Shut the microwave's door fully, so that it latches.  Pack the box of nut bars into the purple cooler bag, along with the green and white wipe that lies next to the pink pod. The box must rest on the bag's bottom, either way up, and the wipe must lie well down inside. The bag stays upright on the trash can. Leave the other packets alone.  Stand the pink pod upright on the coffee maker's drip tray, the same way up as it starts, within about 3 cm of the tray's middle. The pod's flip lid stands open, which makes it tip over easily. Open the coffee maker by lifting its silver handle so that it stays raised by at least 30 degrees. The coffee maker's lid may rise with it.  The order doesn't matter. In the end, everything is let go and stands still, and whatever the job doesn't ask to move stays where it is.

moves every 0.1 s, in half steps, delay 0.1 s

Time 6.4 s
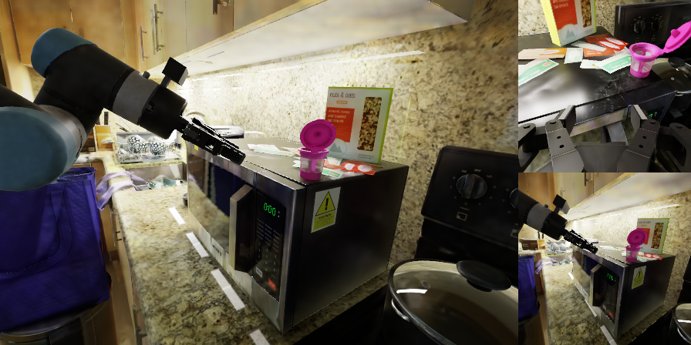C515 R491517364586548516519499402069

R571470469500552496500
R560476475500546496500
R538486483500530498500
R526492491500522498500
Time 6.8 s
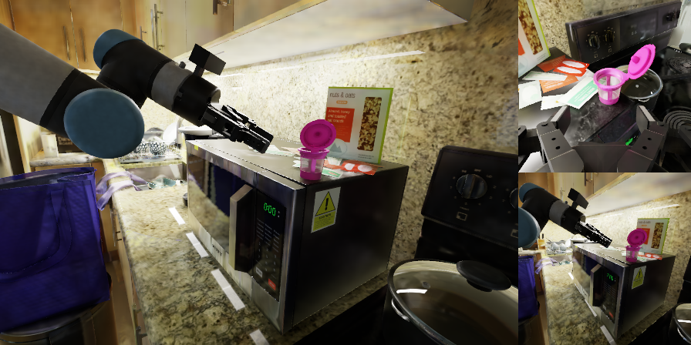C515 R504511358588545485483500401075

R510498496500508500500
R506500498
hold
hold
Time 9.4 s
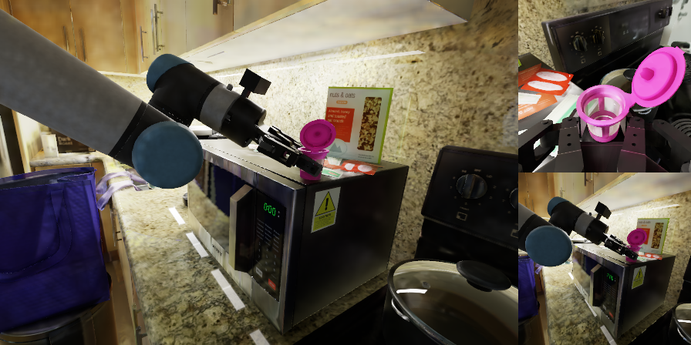C515 R522519354587545482480500402037

R492482500
R486464498
R482456498
R484460500
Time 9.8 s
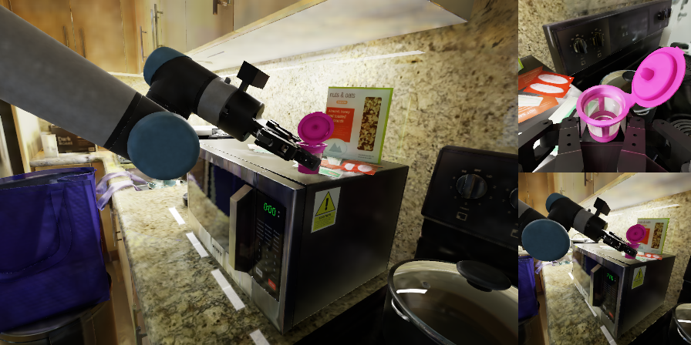C515 R520516354587545482480500402037

R490476500
R496486500
R498494500
R498494502
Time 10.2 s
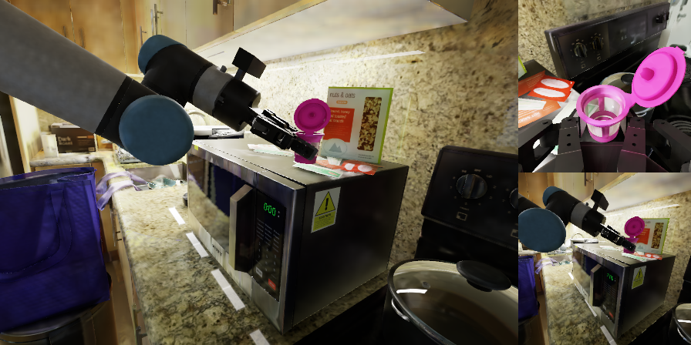C515 R519512354587545482480499402037

R498494500
R498494500
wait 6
R482498510
R464494519
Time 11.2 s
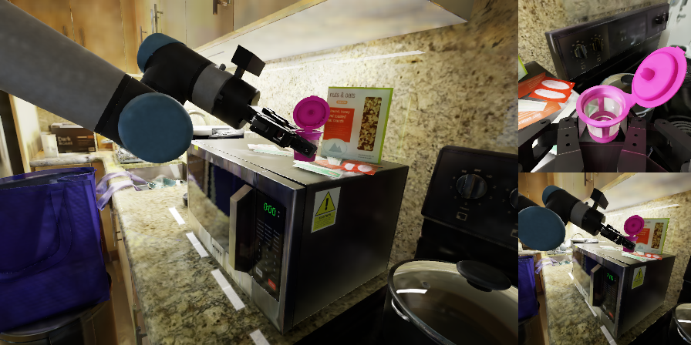C515 R519511354587545482480500402037

R425490539500502502490
R401486550500504504490
R377490564500502506490
R371496567502500508490
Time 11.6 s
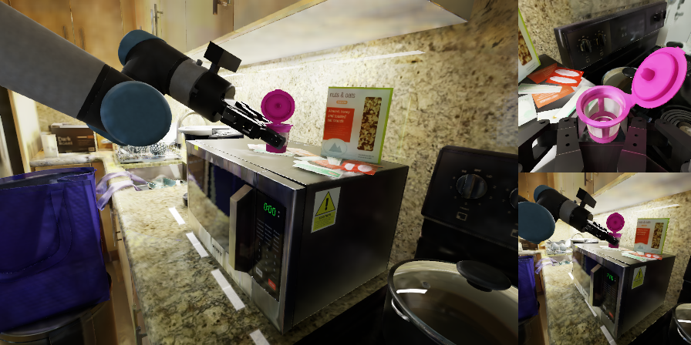C515 R505509361586546480478499402037

R369508573502496510490
R371516575500496510490
R374528580500494512490
R376536582500492512490
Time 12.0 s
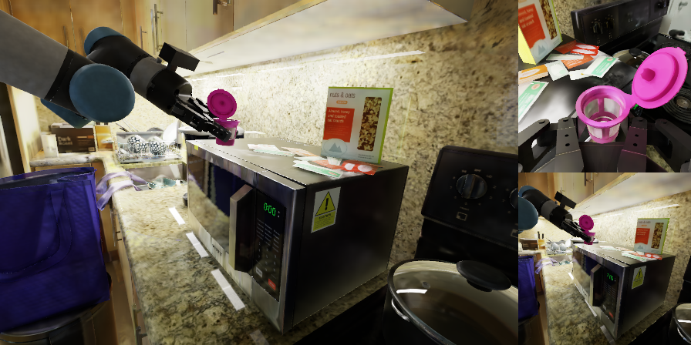C515 R481511375584552482480499402036

R384546588502490514490
R390552590502490514490
R398560596502492514490
R404566600502492514490
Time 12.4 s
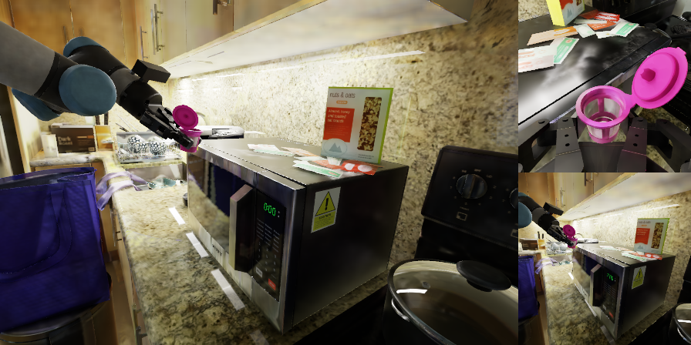C515 R460518390580559488486498401036

R412570606502492514490
R416572608504492512490
R422576610502492512490
R426578613502492510490
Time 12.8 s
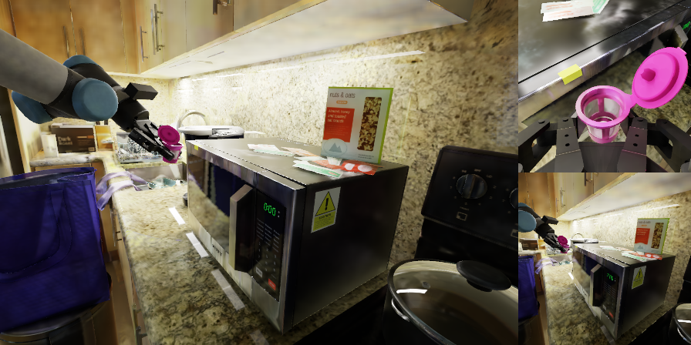C515 R444530409576565493491499400036

R436578617502490508490
R442578621502490506490
R454580625500490504490
R461580629500490502490
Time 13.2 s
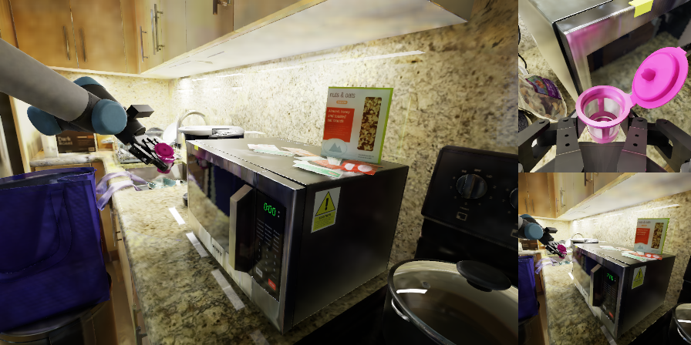C515 R432544431573568498497500400036

R475580632500486496490
R485580634502484492490
R501580634500480488490
R509580634502478486490
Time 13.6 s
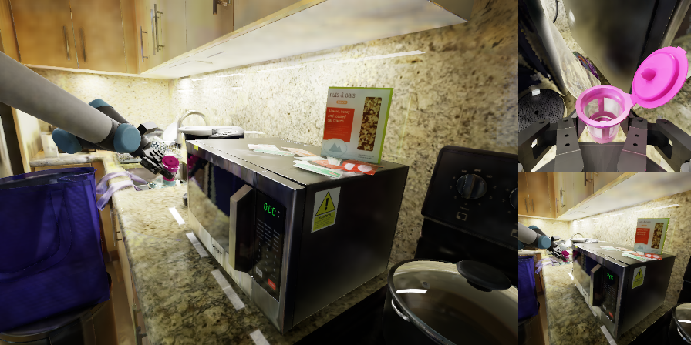C515 R428557455575566505506501400036

R523580630502474480490
R529580629505472474490
R538574613505472470490
R540568599505472470490
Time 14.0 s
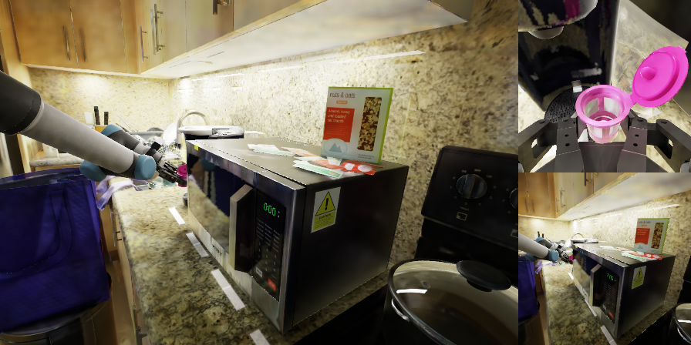C515 R432570479581555519522501402036

R539558567502480480490
R537552543500490490490
R530542519
R526536513
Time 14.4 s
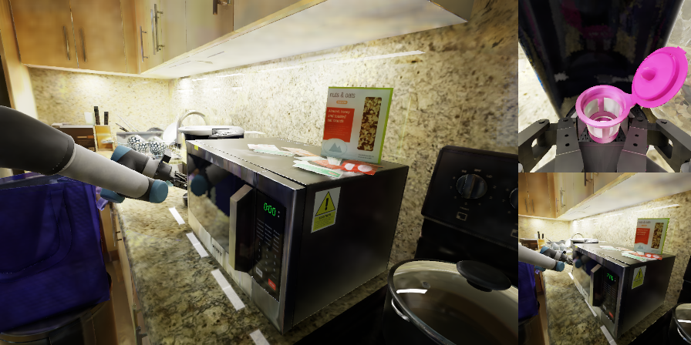C515 R438579491584545529533500405036

R514524504
R508516502
R502510500
R502508500
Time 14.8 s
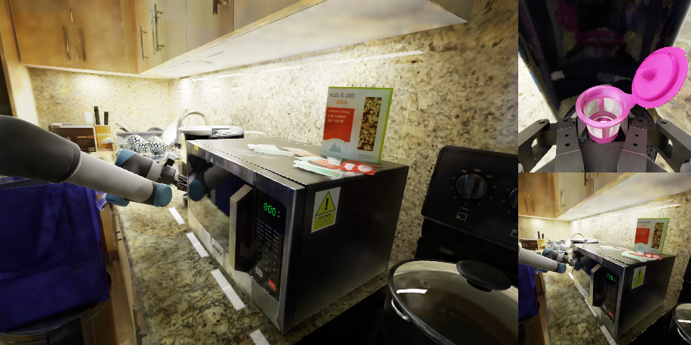C515 R440582492584545529533500405036

R502510498
R502510498
R502508500
R500504500
hold
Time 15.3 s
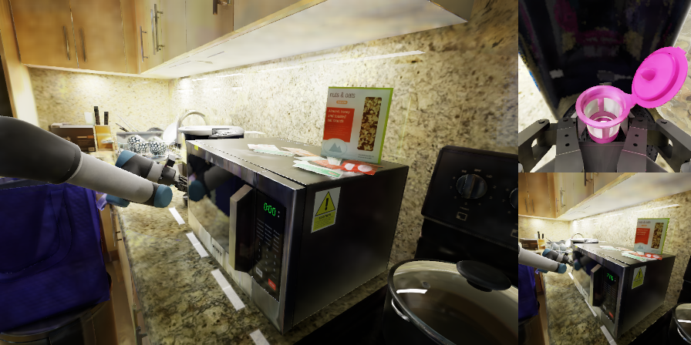C515 R441583492584545529533500405036

hold
hold
hold
R500500500500498500526
R500500500500498500526
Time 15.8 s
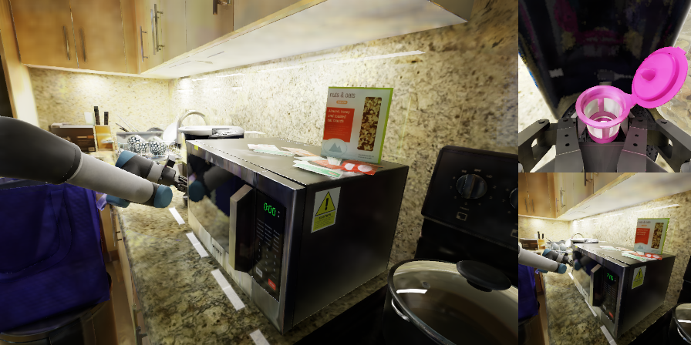C515 R441583492584545529533500406036

R500498500500500500526
R500498500500500500518
R500498500500500500507
hold
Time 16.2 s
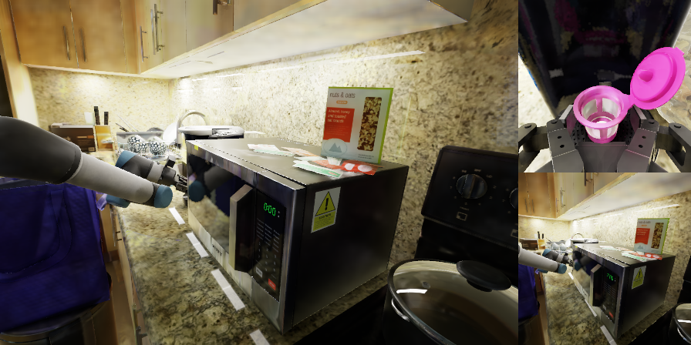C515 R441583492584545529533500406062

R484488494
R470480489
R446458481500500498500
R432442477502500496500
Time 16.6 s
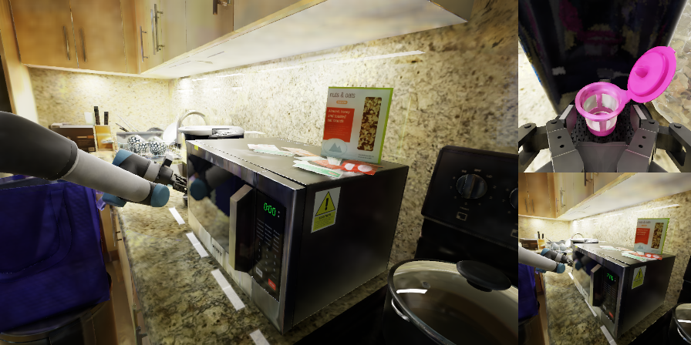C515 R436581490584545529533499406062

R436404475504498490500
R450380477506496486500
R462362477506494484500
R460362477508492484500
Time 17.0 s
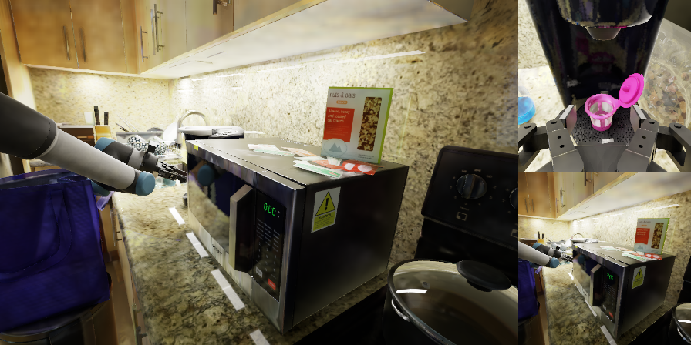C515 R427565486586539532535499406062

R460366475508492484500
R458372475506490484500
R464396477504492488500
R468412481504492490500
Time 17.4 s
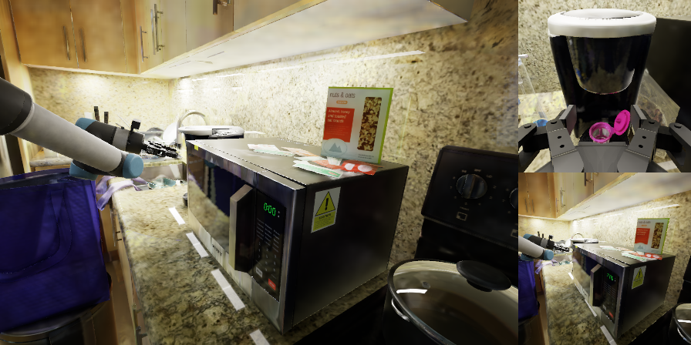C515 R419539481588529539540500409062

R478442488502496494500
R484458490502496496500
R492480496
R496490498
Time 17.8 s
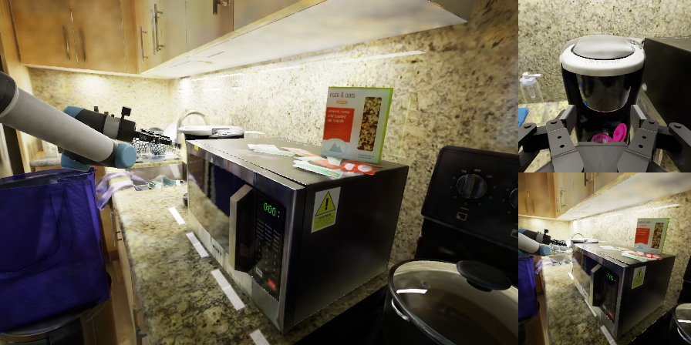C515 R417531479588526541542500409062

hold
hold
hold
R516494508500500500460
R534492517500500500460
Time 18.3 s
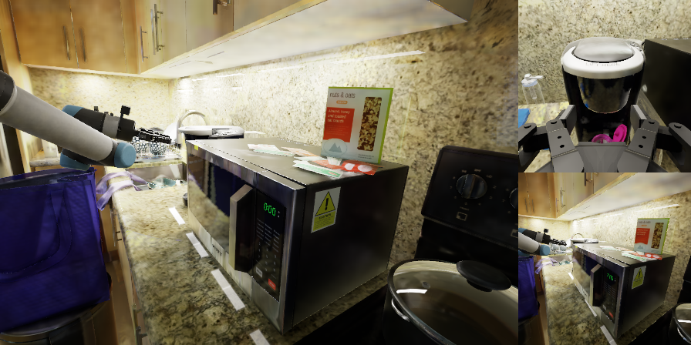C515 R417531479587526541543500410061

R546482523500500500460
R546476521498500500460
R532458515498500500470
R518448506498500500482
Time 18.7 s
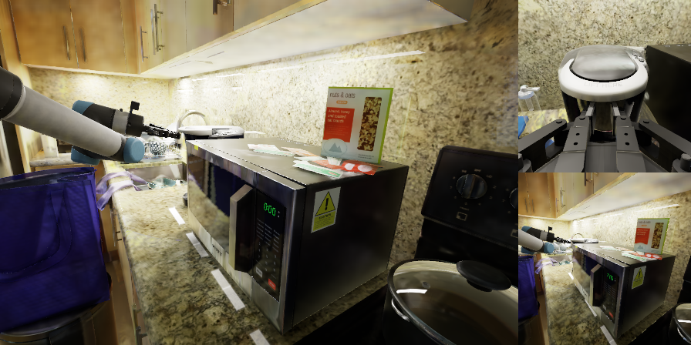C515 R424526483587526541543500410012

R510440504
R514436506
R522438510
R528440511
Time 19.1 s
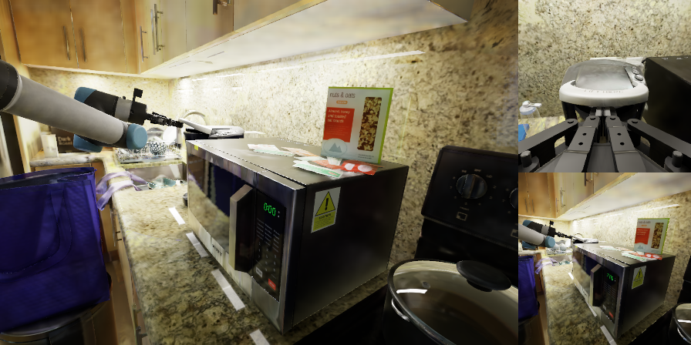C515 R426516484587526541543499410001

R530450513
R530456513
R512470504
R494482496
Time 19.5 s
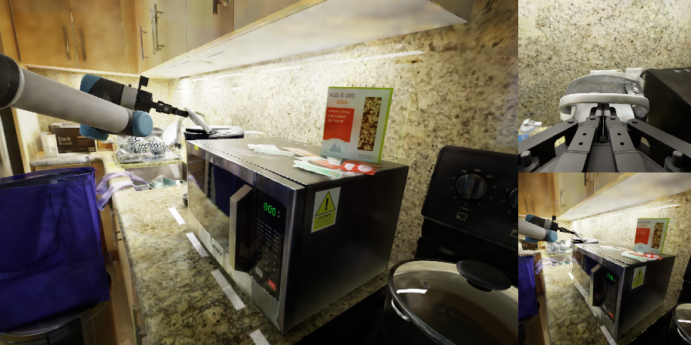C515 R430507486587526541543499410001

R460494479
R439496469
R441500471
R456498479
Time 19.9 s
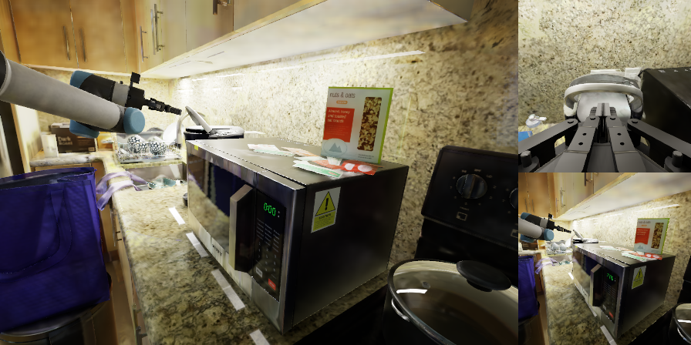C515 R422506482587526541543499410001

R480498490
R490498494
hold
hold
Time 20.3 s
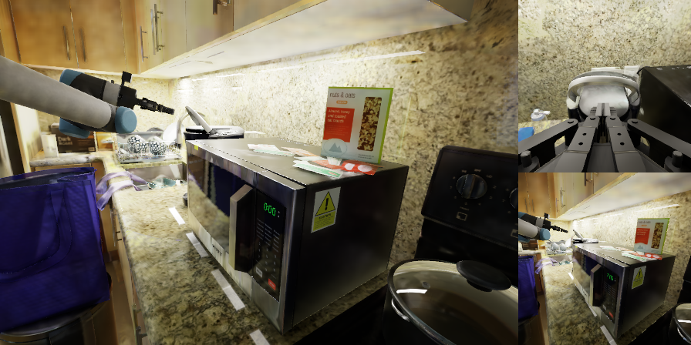C515 R419505481587526541543499410001

R512500480498504502540
R525500462496508504540
R550498423492518508540
R568496399488524512540
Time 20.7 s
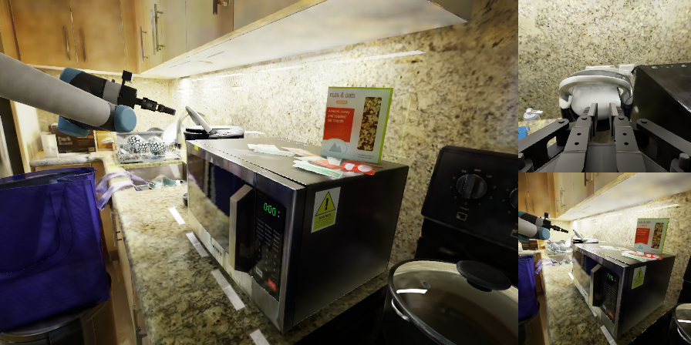C515 R422506476588528538540498408021

R590492378488530512540
R600490378490532512540
R614488386496536508533
R622486396500538506521
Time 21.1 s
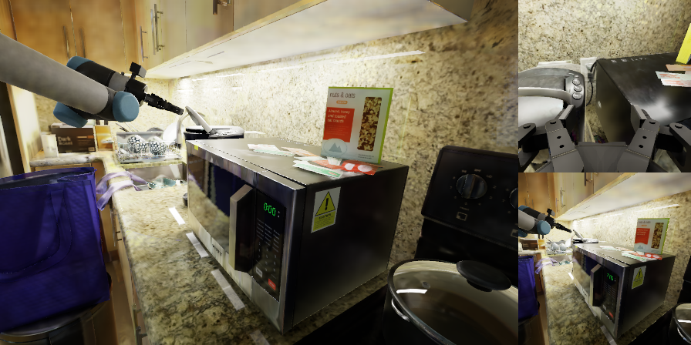C515 R438504455591537519523494403069

R632484411504538502509
R636482419506538500500
R643480429506536498500
R645482435506536496500
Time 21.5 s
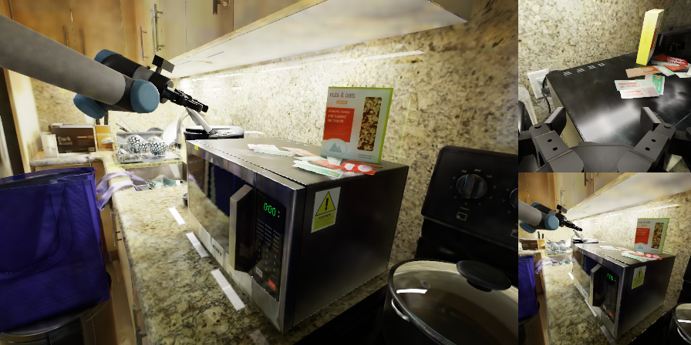C515 R461501439593538498499497400084

R647484441502534494500
R647484443502532494500
R649484445500530494500
R649484445500528496500
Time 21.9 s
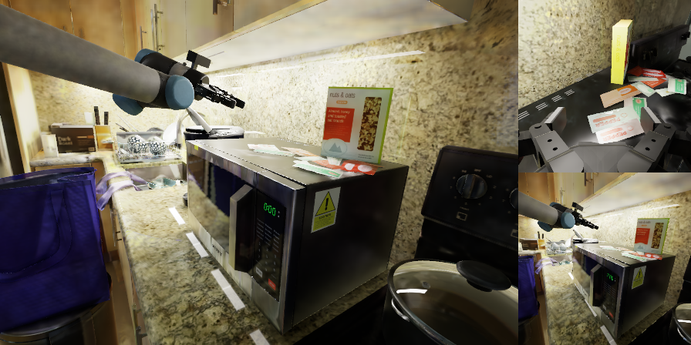C515 R488497428591535479478499402084

R647484447498528496500
R645484449498526496500
R625486456498520496500
R605490464498516498500
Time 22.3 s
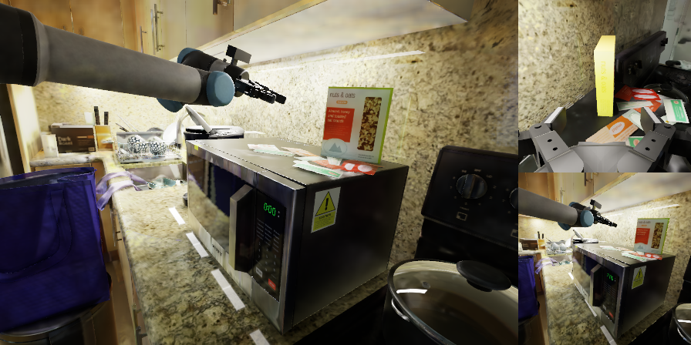C515 R514492419588532464462500408084

R570496475498510498500
R550500483498508500500
R524506492
R514506498
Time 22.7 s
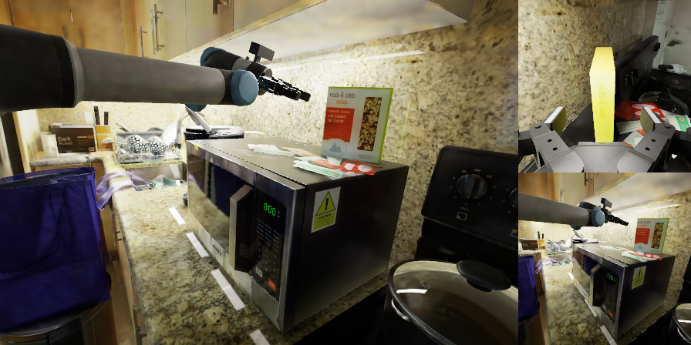C515 R526490414586531458456500410084

R504508500
R504508500
R502508500
R502504500
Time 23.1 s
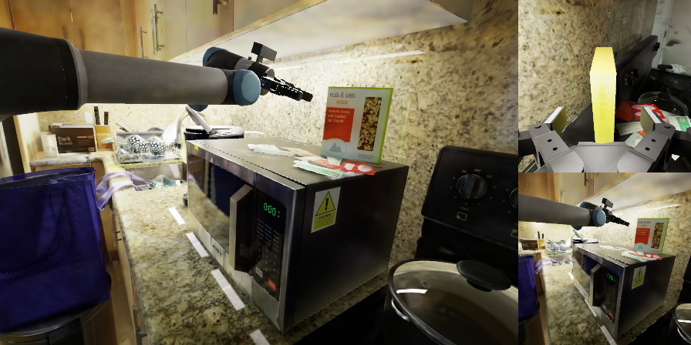C515 R527491414585531458456500410084

R502504500
hold
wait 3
R516502492
R530502485
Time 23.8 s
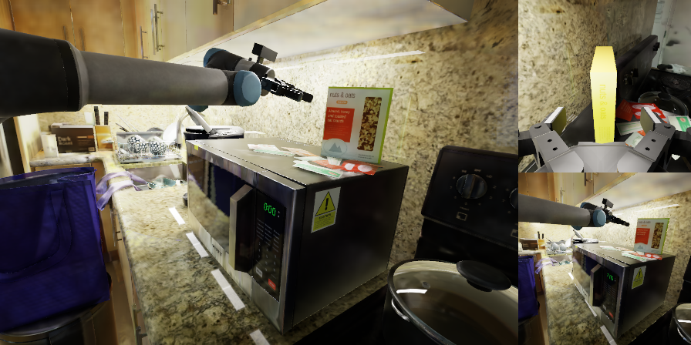C515 R527491414585531458456499410084

R553502473
R565502467
R569502465
R565502469
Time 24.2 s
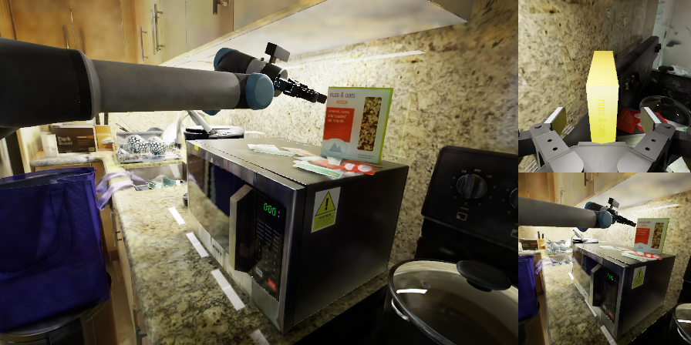C515 R537491409585531457455499410084

R548500477500502500500
R534500485
R516502492
R506502498
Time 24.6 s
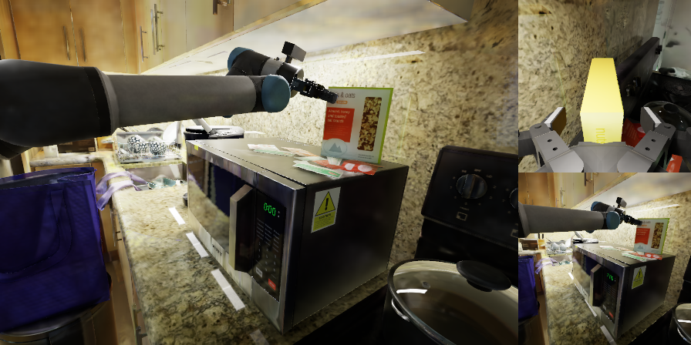C515 R545491405585531456455499411084

hold
hold
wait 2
R500500500500500500460
R500500500500500500460
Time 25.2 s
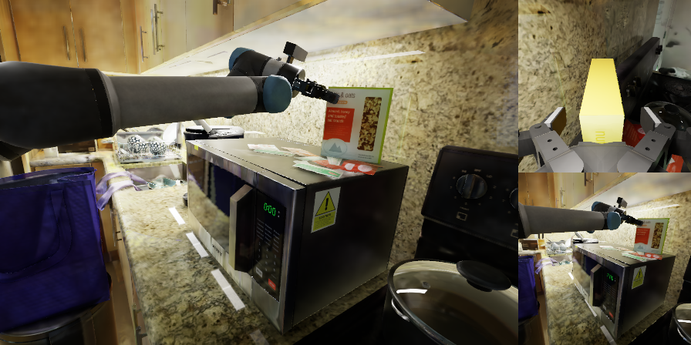C515 R546491405585531457455499411083

R500500500500500500460
R500500500500500500460
R500500500500500500460
R500500500500500500460
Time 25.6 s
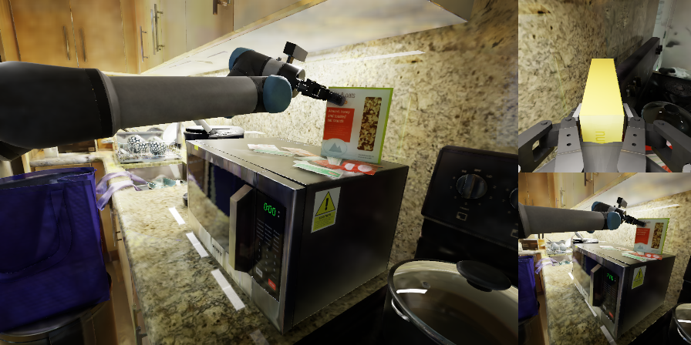C515 R546491405585531457455499411037

R500500500500500500467
R500500500500500500469
R500500500500500500470
R500500500500500500470
R492490496500500498490
R486480492498500496490
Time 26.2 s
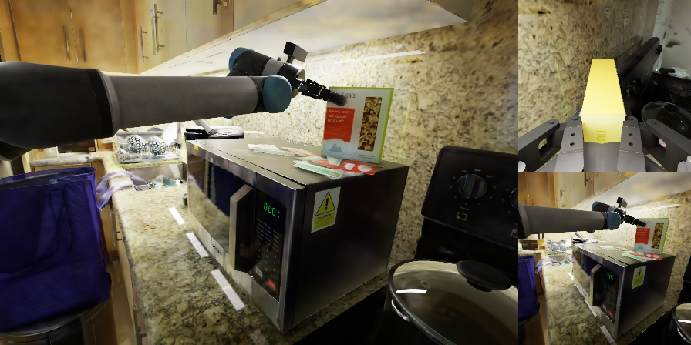C515 R545491405585531457455499411030

R482474490
R484472490498500496490
R490478492
R494484496
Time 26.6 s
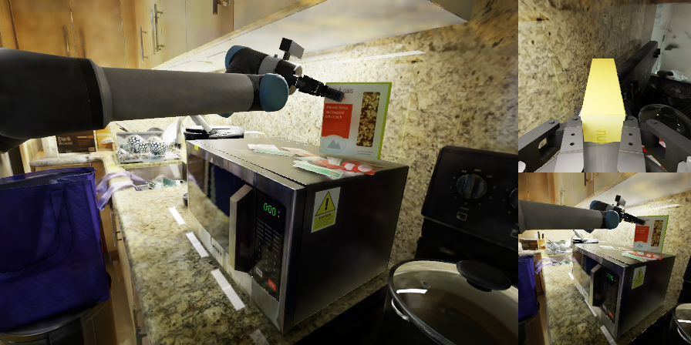C515 R543489403585529456455499411030

R496488498
R496488498
R496488498
R496488498
R498490498
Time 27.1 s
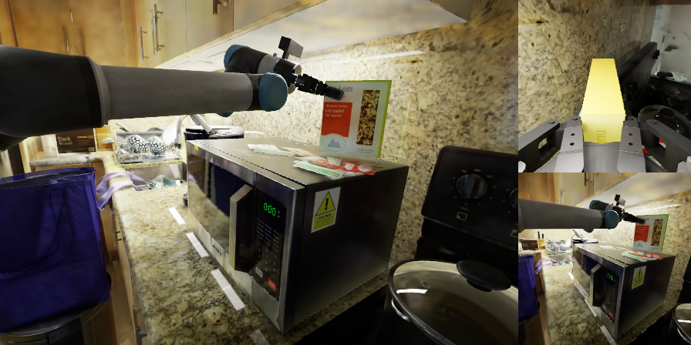C515 R543488403585528456455499411030

R498494498
hold
hold
hold
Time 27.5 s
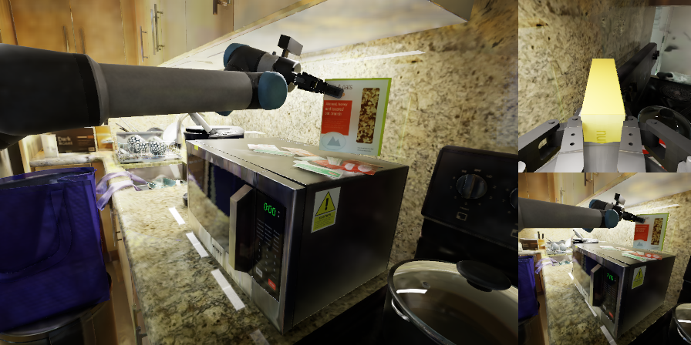C515 R543487403585528456455499411030

hold
R480498498500502498490
R458498495498504498490
R412496492498506496490
R384494492496508496490
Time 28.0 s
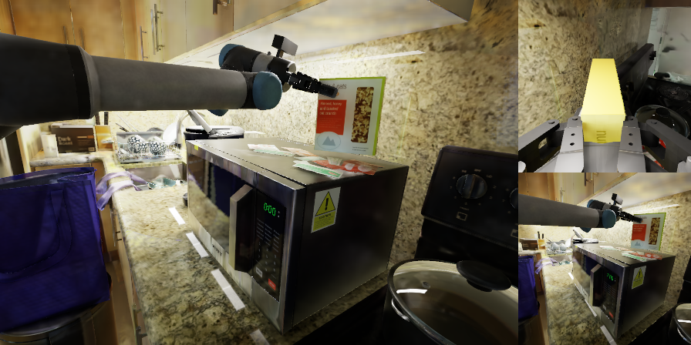C515 R536487402585527454453499412030

R356492491496504498490
R350492491496502502490
R344494495498496508490
R346488497500494508490
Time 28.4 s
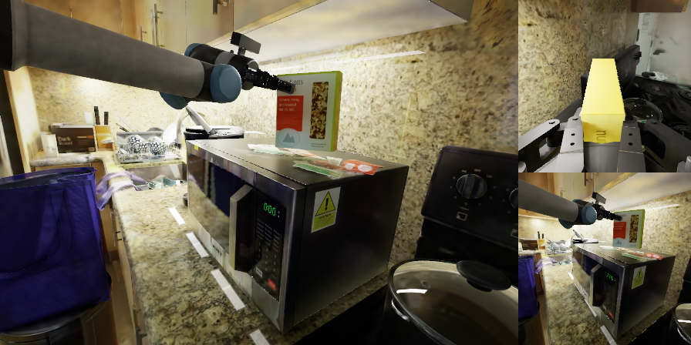C515 R512486401584526452451497413029

R346484503502494508490
R348482505506496506490
R348482507508496508490
R348486507506496508490
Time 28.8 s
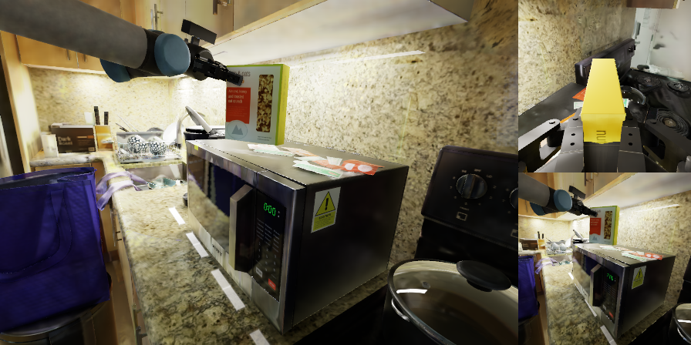C515 R484483401584531455454496411029

R346494509506496512490
R346500511508498514490
R346514513514500522490
R348524515515502526490
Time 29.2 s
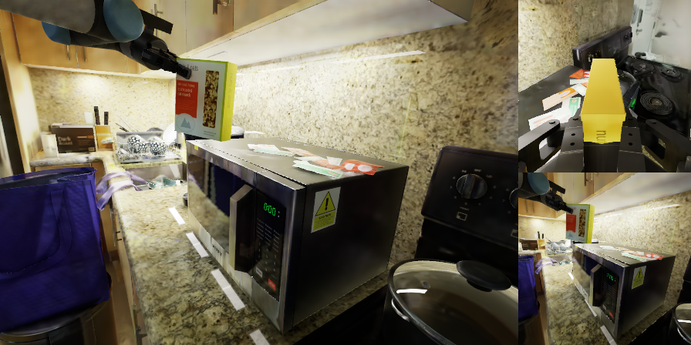C515 R456482403582539459456497410029

R348534517521508528490
R350540519523512530490
R352544521525518531490
R352548523523520532490
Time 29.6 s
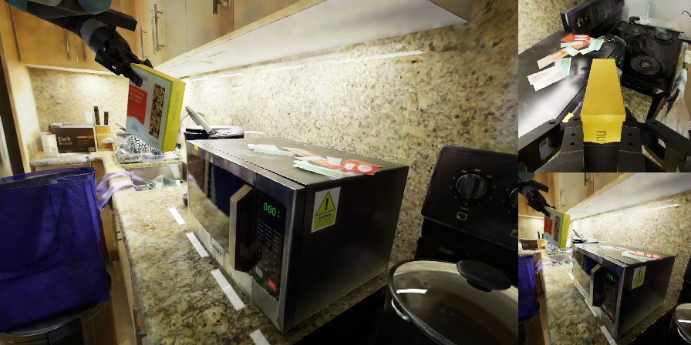C515 R425488406569561462451501413029

R351552525521526532490
R351554525519530532490
R351556525515534532490
R352558523513536532490
